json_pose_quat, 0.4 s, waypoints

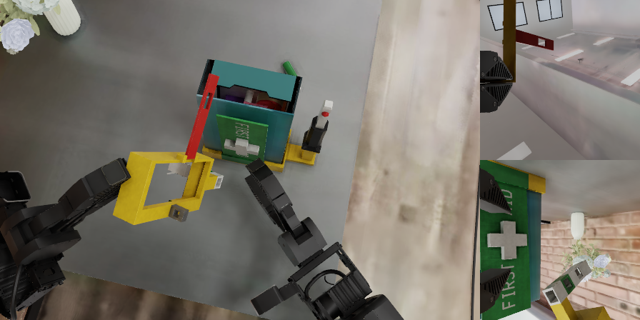R 431 31 125, 90 43 1, -1 0 100, 74. L 374 203 364, 31 -82 49, -25 42 87, 4. Camera 197 81 901, 31 -4 -95, -12 -99 0
{"right": {"position": [0.431, 0.031, 0.125], "rotation": [0.380, 0.373, 0.596, 0.602], "gripper": 0.074}, "left": {"position": [0.374, 0.203, 0.364], "rotation": [0.840, 0.502, 0.069, 0.192], "gripper": 0.004}}

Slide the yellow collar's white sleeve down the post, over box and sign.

{"right": {"position": [0.429, 0.038, 0.130], "rotation": [0.308, 0.393, 0.596, 0.629]}, "left": {"position": [0.372, 0.203, 0.367], "rotation": [0.844, 0.497, 0.070, 0.188], "gripper": 0.000}}
